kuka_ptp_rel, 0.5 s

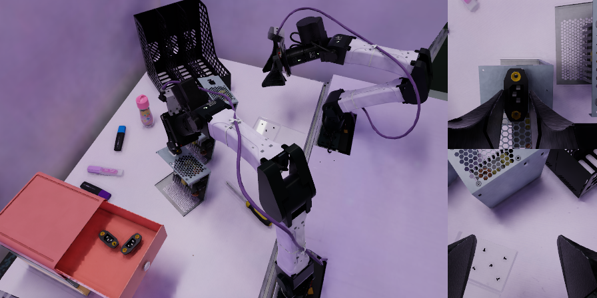R joints -9 40 35 -21 -24 -3, 266 -277 188, 87 28 -40, 24 -96 -13, 82. L joints -33 107 96 -37 -13 6, 432 81 178, 67 -16 -72, -45 -86 -23, 24. Camera 84 595 942, 21 -57 -80, -94 -35 0

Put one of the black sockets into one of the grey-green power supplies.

L: PTP_REL {A1 0.42, A2 -0.29, A3 -2.00, A4 1.93, A5 -0.12, A6 0.02}
L: GRIP(17.1)
